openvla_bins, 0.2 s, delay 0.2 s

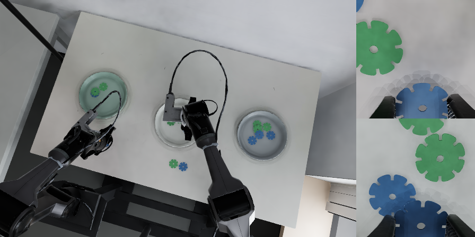R 41 13 949, -1 17 99, 13 -98 17, 31. L -263 89 962, 4 14 99, 69 -72 7, 32. Camera 986, -1 -16 -99

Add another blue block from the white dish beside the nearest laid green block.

128 128 127 128 128 128 67 128 128 128 128 127 128 67
